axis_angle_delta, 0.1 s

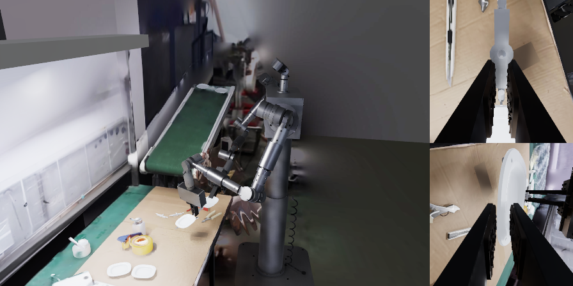R 318 180 143, 32 81 -49, 20 44 87, 11. L 386 321 124, -10 -17 -98, -86 52 0, 8. Camera 88 1769 1053, 13 -93 -34, -99 -13 0

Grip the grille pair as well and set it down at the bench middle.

right position: -0.1 1.0 -1.0; rotation: 0.63 0.65 -0.42 0.5; gripper: 0.6
left position: -0.1 1.0 -1.0; rotation: -0.69 0.28 0.67 0.3; gripper: 0.3
